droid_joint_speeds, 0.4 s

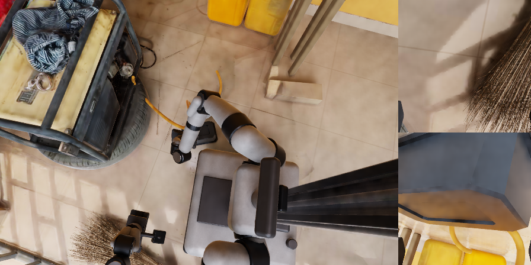R joints -48 37 -99 -91 -27 75 -74, 263 -308 95, -31 -59 -74, 95 -21 -23, 89. L joints -29 63 -27 -127 -25 -53 -90, 367 156 315, 4 -4 -100, 3 100 -4, 89. Camera 151 62 1335, 5 -30 -95, -99 -16 0

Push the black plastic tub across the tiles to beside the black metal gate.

[0.03, 0.05, 0.04, -0.02, 0.00, -0.01, 0.05, 0.49, 0.00, 0.00, 0.00, 0.00, 0.00, 0.00, 0.00, 0.01]
